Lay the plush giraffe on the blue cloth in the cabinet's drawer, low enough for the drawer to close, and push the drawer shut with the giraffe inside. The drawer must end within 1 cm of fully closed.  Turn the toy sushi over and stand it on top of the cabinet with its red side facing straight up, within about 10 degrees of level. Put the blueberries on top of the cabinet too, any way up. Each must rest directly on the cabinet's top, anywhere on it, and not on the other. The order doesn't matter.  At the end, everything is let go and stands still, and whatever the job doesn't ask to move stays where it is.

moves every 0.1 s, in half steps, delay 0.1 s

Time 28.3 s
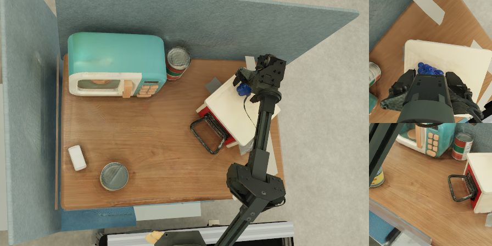C569 R602705319503600499424502565049

R502504494
R502502494
R504502495
R502504494
R502504494
R502504494
R502504494
R502504494
R500504493
R502504494
R502504494
R502502494
R502504494
R502504494
R502466494
R501424496500500503500
R484402495507488500494
R466402492509476501494
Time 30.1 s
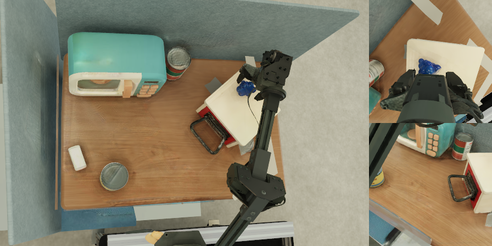C569 R602698318502600499424503565049

R445432480510472503500
R430464471512472501500
R432480465509474501500
R434488464506480502500
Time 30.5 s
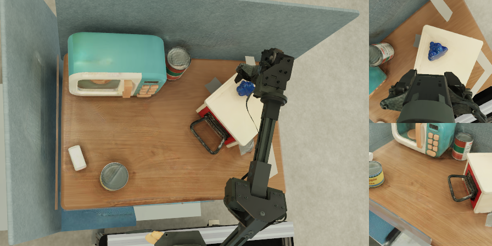C569 R592687314502600506413499550044

R434492462506486502500
R429494461505486504500
R448494472502490504500
R450494473504488501500
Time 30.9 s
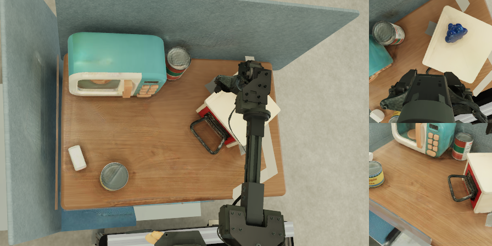C569 R580686308502599510409497541044

R442502465507484500500
R429500458507480500500
R451496472503486500500
R453498473503486500500
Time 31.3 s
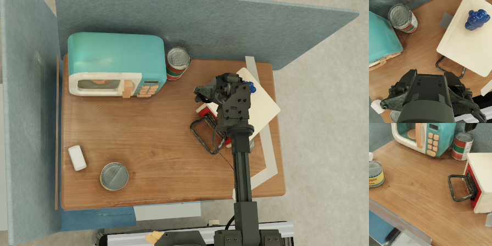C569 R571686303500599515406495533044

R443502466506484502500
R431500459506480502500
R451498469504486501500
R452500470504486501500
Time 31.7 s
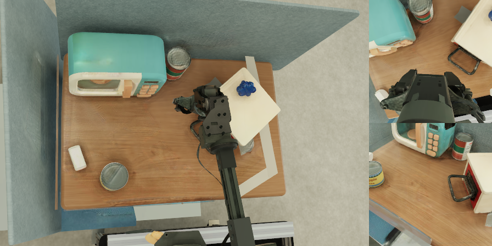C569 R560687298498598519403493523044

R443504466506484499500
R432504460506480499500
R452500470503484500500
R455500470504484498500
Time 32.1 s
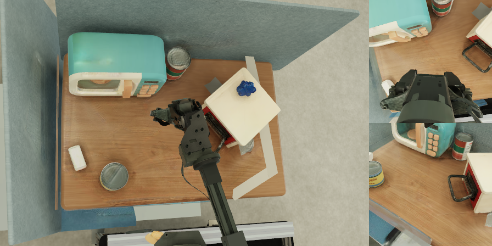C569 R549688292495597523401492513044

R446502465507484498500
R433504459506480499500
R454500469504484501500
R456502468504484498500
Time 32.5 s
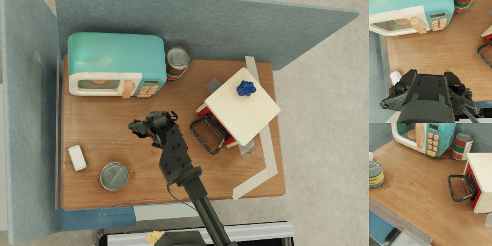C569 R538688287493596527400492503044

R448502467507482498500
R435506460506478499500
R455504470503484500500
R460514471504484498500
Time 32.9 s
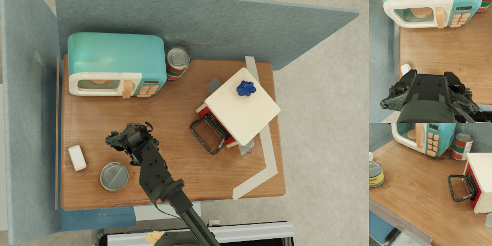C569 R526689280490595530401492491044

R452526470505482496500
R442534460504476495500
R458528469504482495500
R467542474504482495500
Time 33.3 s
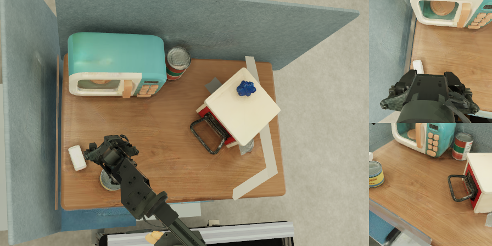C569 R518691276486593535402492480044

R464556474506478495500
R464564468505476494500
R476544475502482494500
R490552483502484494500
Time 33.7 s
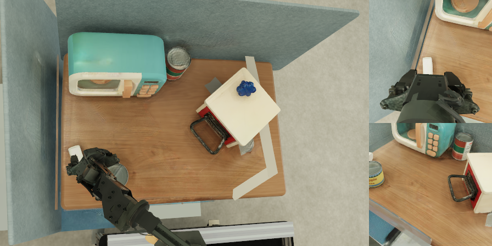C569 R510700272482591538406494467044

R491560489505484496500
R496566485502486494500
R497554488502486494500
R501536491501492496500
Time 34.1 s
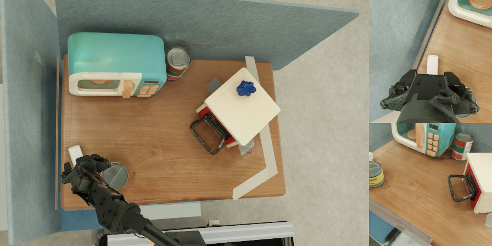C569 R507711270477589540410497456044

R505530494501494496500
R504528495501494496500
R505528494499494494500
R506524495501494496500
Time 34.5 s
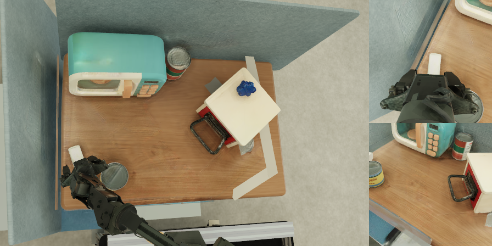C569 R506715270476588540412497453044

R508522496
R506522495500496497500
R506522495
R506522495499496494500
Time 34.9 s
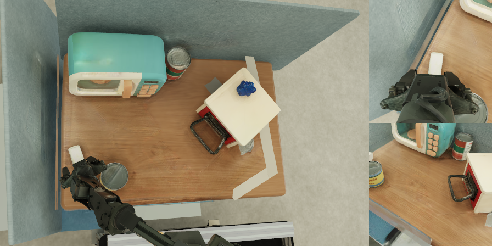C569 R506718270475588541413498451044

R506516495499496494500
R508510496
R507504498
R505506496
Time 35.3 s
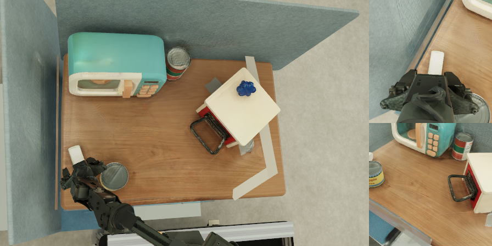C569 R506720270475588540414498449044

R507504498
R507504498
R505506496
R507506498
R507506498
R505506496
R507504498
R507504498
R507506498
R511520508500502497500
R514534515500504497500
R519538514496504495500
R521530513498504493500
R513524512
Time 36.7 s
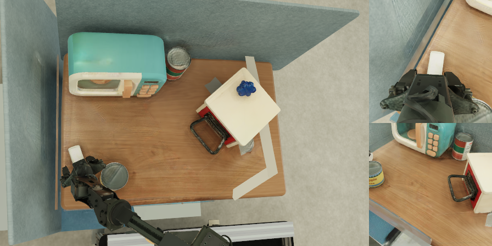C569 R506725271475588540414498450044

R507522508500502497500
R504520508
R505518506
R504518508
